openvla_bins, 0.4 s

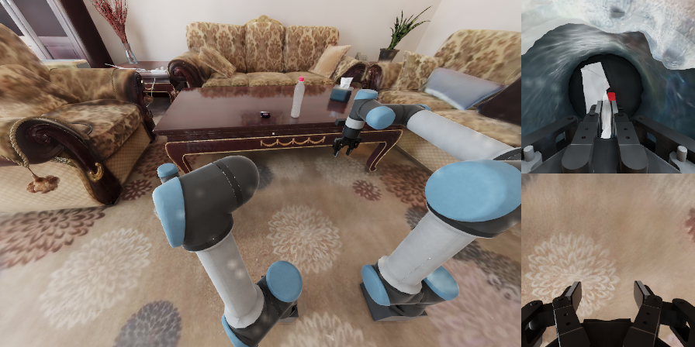R 426 -106 865, -2 74 67, 98 -11 15, 60. L -415 205 886, -7 77 64, -70 -49 51, 9. Camera 970, 2 -74 -67

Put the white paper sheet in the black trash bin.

128 128 128 128 128 128 180 128 127 127 128 128 128 134
